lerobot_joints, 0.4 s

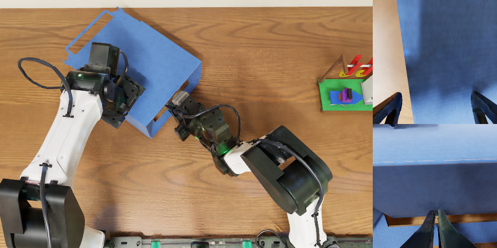R joints 38 122 45 60 -11 -3, 382 81 59, 63 72 -29, 75 -66 -1, 5. L joints -8 96 76 -53 9 -61, 363 183 127, 25 -17 -95, 76 -58 30, 73. Camera 53 36 883, 32 0 -95, 0 -100 0
{"right_j1.pos": 38.2, "right_j2.pos": 121.5, "right_j3.pos": 45.3, "right_j4.pos": 60.1, "right_j5.pos": -10.8, "right_j6.pos": -3.4, "right_grip.pos": 5, "left_j1.pos": -7.7, "left_j2.pos": 96.4, "left_j3.pos": 76.3, "left_j4.pos": -53.2, "left_j5.pos": 8.5, "left_j6.pos": -60.5, "left_grip.pos": 78}

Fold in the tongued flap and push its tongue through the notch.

{"right_j1.pos": 39.4, "right_j2.pos": 123.9, "right_j3.pos": 48.5, "right_j4.pos": 58.8, "right_j5.pos": -9.0, "right_j6.pos": -3.1, "right_grip.pos": 5, "left_j1.pos": -7.7, "left_j2.pos": 97.9, "left_j3.pos": 74.8, "left_j4.pos": -54.5, "left_j5.pos": 8.4, "left_j6.pos": -59.4, "left_grip.pos": 77}
